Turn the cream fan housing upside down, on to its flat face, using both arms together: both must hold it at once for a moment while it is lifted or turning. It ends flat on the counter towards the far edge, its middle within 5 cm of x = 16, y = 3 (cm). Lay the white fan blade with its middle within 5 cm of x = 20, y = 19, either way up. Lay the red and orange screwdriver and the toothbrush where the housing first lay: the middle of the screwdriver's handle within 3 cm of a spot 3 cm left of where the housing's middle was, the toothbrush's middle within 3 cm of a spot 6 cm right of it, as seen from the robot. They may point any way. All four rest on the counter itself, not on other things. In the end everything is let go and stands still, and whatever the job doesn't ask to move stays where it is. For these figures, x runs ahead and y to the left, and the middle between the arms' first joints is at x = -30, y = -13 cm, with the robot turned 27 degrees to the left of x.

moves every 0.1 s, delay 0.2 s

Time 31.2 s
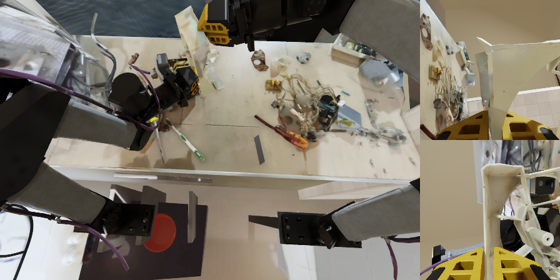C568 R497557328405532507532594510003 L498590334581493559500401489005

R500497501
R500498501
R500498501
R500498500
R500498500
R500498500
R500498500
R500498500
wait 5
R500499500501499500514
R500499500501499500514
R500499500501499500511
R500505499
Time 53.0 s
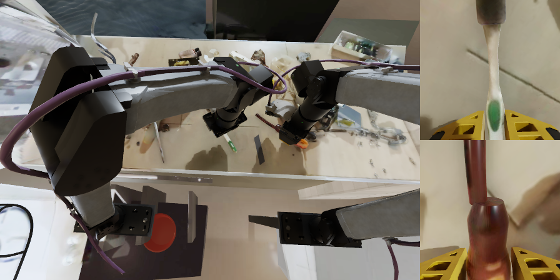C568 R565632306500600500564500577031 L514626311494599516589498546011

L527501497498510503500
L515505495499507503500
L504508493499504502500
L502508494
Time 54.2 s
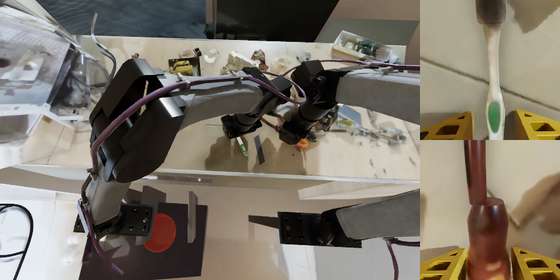C568 R565632306500600500564500577031 L522634311492599514594502535029

L503466498
L501467500
L498473500
L494482497
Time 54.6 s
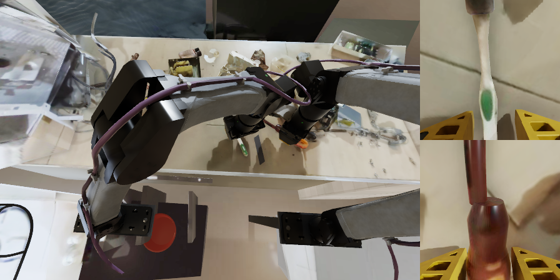C568 R565632306500600500564500577031 L525630310494599515594500534029

L495483498
L497483499
L497483499
L498484500
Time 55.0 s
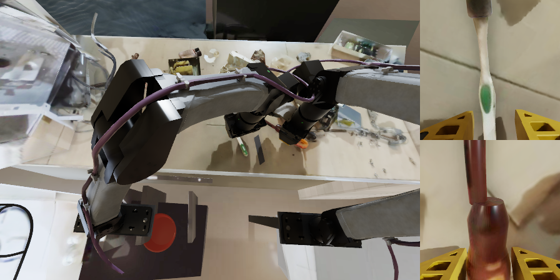C568 R565632306500600500564500577031 L524630310492599514594502534029

L499485501
L500487501
L501490502
L501495502
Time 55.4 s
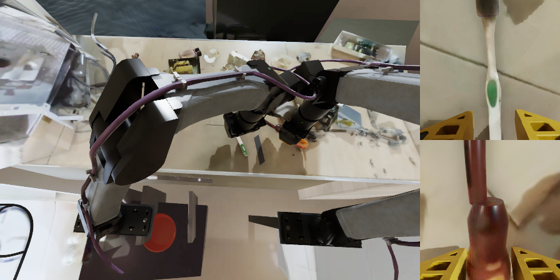C568 R565632306500600500564500577031 L523627309492599514594503534029

hold
L500502501
L500503501
L500503501
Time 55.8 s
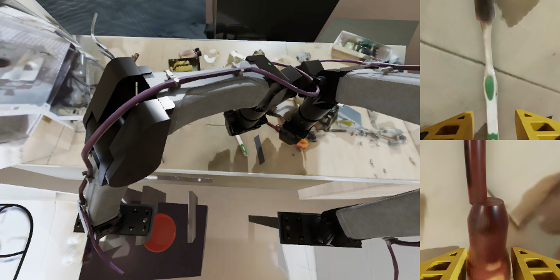C568 R565632306500600500564500577031 L524625310493599515594501534029

L500502501
L500503501
L500502500
L500502500
L500503500
L500503500
L500502500
L500502500
L500502500
L500502500
L486498496
L472494492
L465490489
R497488500 L464481492501501497500
R494476500 L464478498502501495500
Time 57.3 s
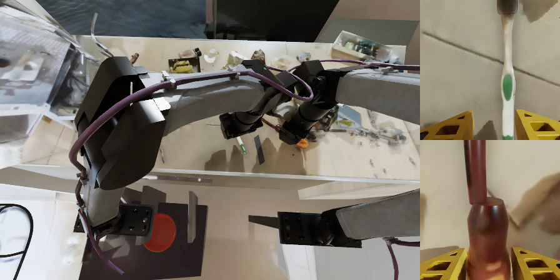C568 R565632306500600500564500577031 L517626305489599513594506534029

R490465502 L459481499501501496500
R492464502 L469487500
R482464503 L470488499
R472467499 L468488497
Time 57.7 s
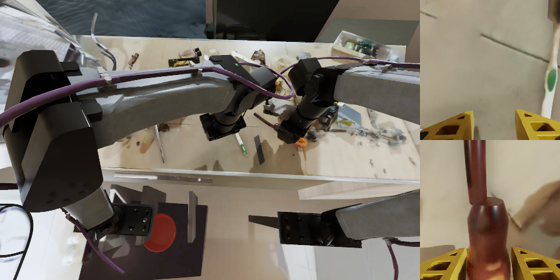C568 R563630307500600500563500578031 L506619304492599515594503535029

R462467500 L459486496
R472472500 L468487498
R473480499498503499500 L468486497
R471488498496504498500 L464488494
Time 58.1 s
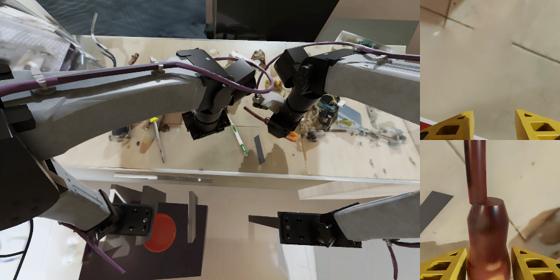C568 R551623310499600503561498579031 L495614304494598516593500536029

R462491499496503498500 L456487491497502501500
R471489500498503499500 L463489492497502501500
R473488501499504499500 L463488490497503501500
R471487502499504499500 L460490489496503502500
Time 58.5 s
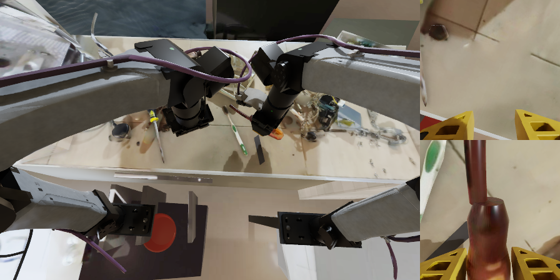C568 R539623310500600501561499580031 L485608304495598519593498536029

R462488504498503499500 L453489488495503502500
R470489502498502498500 L462491489496503501500
R472489501498503498500 L464491487495504501500
R471488500498503498500 L463491486495504501500
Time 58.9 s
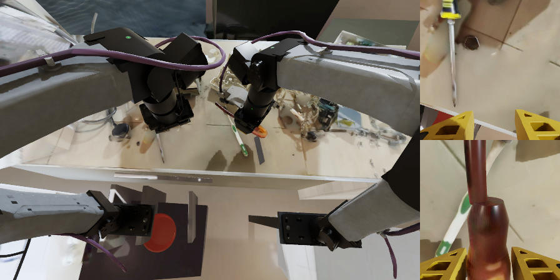C568 R527623312499600502561499579031 L474603304494598520593498537029

R464488502498503498500 L457489485494503501500
R472489501498502498500 L466492485495504500500
R473490500498502498500 L469493485494505499500
R473490500498503497500 L471495485494505499500
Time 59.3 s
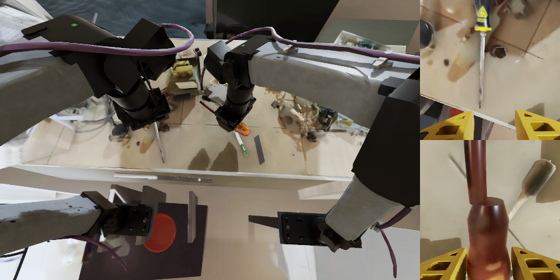C568 R515622313499600502561499579031 L462598303493598520592499538029

R465490501498502498500 L467494485494504499500
R475490499498502498500 L477496486495505498500
R480499498498502497500 L489500487495505498500
R482508499497503497500 L499504489495505497500
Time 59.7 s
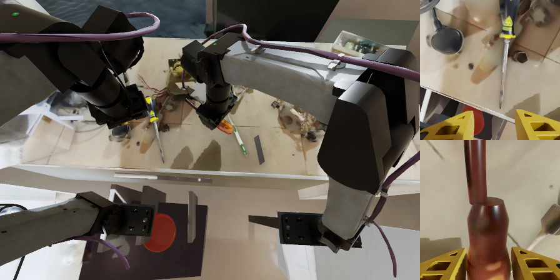C568 R503623315498600503561499579031 L452595302491598520592501538029

R485507500498502497500 L502505491495504497500
R492512499498501497500 L502505492495503497500
R500513499 L502505493496502497500
R501511503 L501504494497502498500
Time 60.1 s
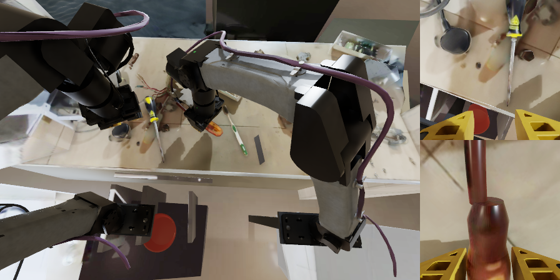C568 R498629314501600500562500578031 L452595301492598518594501535029

R502513503 L500503496498501498500
R503509502 L500501497
R503504502
R503502501500501499521
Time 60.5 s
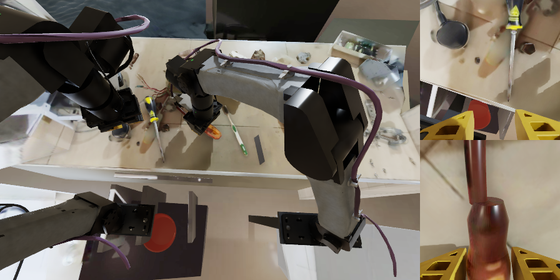C568 R498632314501600500563500578032 L452596299494599515594500534029

R504501501500501499521
R504500501500501499513
R504498501
R504483501
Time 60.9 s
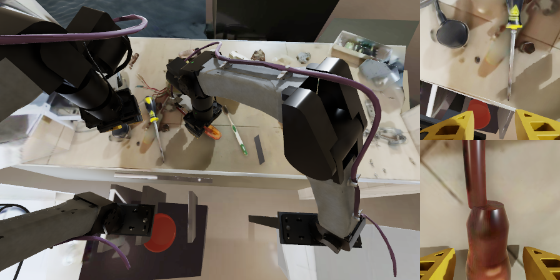C568 R497633314500600501563500578051 L452596299494599516594500534029

R504468501
R504458501
R513452499
R526451494
R536448490
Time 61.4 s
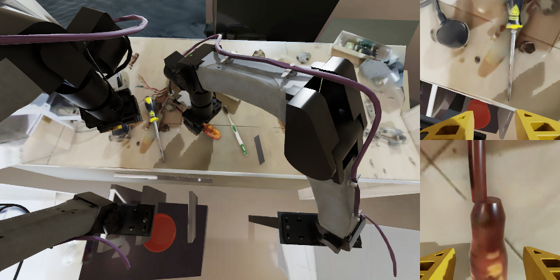C568 R497628315500600501563500578051 L452596299494599516594500534029

R531452493
R535456492
R539464490
R547466486
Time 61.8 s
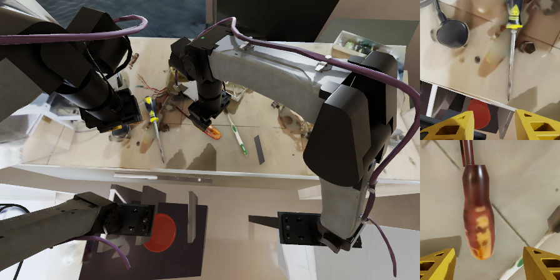C568 R504618314500600501565500576051 L452596299494599516594500534029

R539467490
R538465491
R538466490501497500500
R541467488500497500500
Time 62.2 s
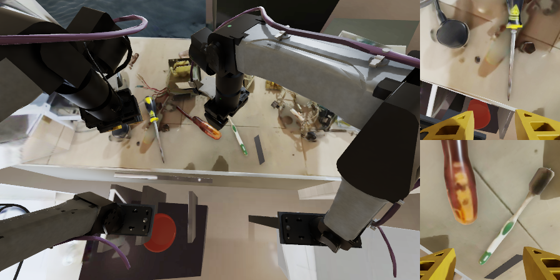C568 R514612312501600500565500576051 L452596299494599516594500534029

R538468489
R533471489501497500500
R528475488500497499500
R525478488500497499500
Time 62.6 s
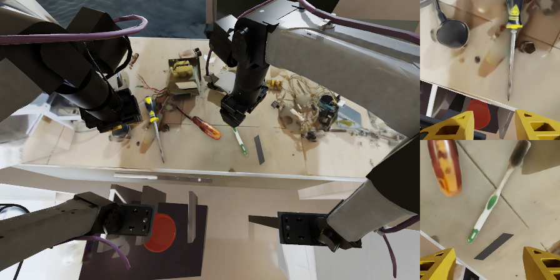C568 R524606310500600500565500576051 L452596299494599516594500534029

R523479490500497499500
R521480490
R519480491
R518481490
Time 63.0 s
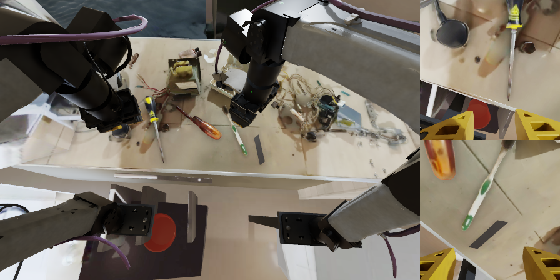C568 R528604309501600500565500576051 L452596299494599516594500534029

R518482490
R519482490
R516483491
R513484491
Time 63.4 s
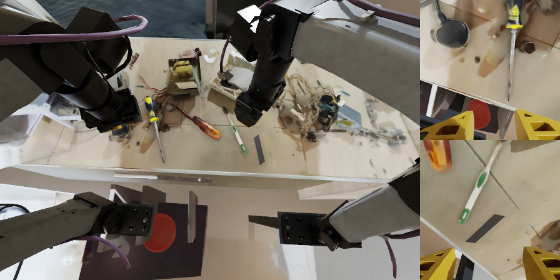C568 R531603309501600499564500577051 L452596299494599516594500534029

R511485492
R510486492
R510486492
R510486492
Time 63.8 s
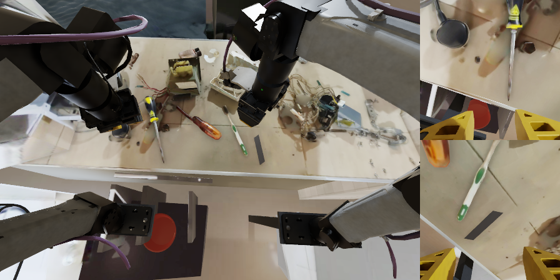C568 R532602308501600499564500577051 L452596299494599516594500534029

R509487493
R506492495
R503498498
hold
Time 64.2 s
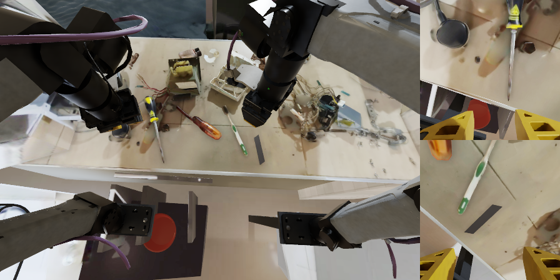C568 R534599307500600500563500577051 L452596299494599516594500534029

hold
R499502502
R499502502
R499501502
R499501502
R499501502
R499501502
R499501502
R499501502
R499501502
R499501501
R499501502
R499501501
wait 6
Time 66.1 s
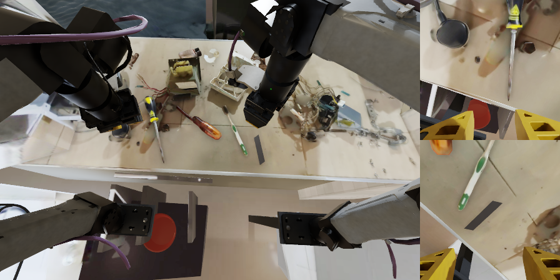C568 R535598306501600499563500578051 L452596299494599516594500534029

hold
hold
hold
hold
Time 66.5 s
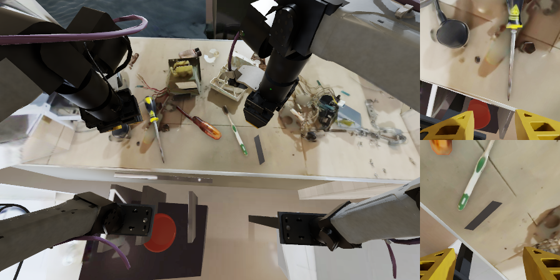C568 R535598306501600499563500578051 L452596299494599516594500534029

hold
hold
hold
hold
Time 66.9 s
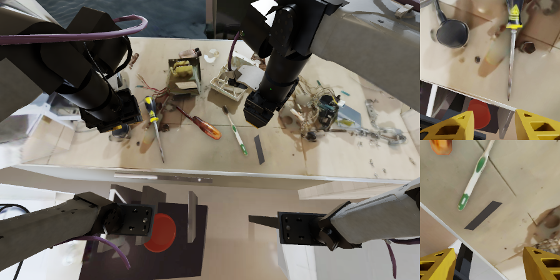C568 R535598306501600499563500578051 L452596299494599516594500534029

done
